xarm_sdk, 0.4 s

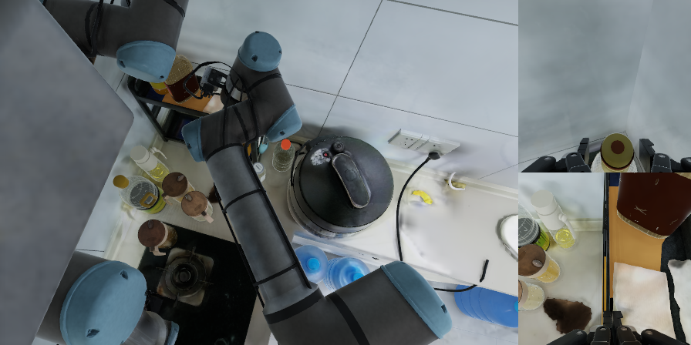R 626 136 314, 1 34 -94, 100 -2 0, 5. L 686 359 519, 21 67 -72, 95 -30 0, 57. Camera 268 -62 1020, 30 8 -95, 26 -97 0
right.set_servo_cartesian([625.9, 135.6, 314.3, -180.0, -19.9, 89.0])
right.set_gripper_position(44)
left.set_servo_cartesian([686.1, 358.7, 518.6, -179.7, -44.2, 72.2])
left.set_gripper_position(550)

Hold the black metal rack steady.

right.set_servo_cartesian([626.3, 135.6, 314.3, -180.1, -19.9, 89.1])
right.set_gripper_position(346)
left.set_servo_cartesian([684.9, 353.0, 524.3, -179.3, -44.1, 71.9])
left.set_gripper_position(547)
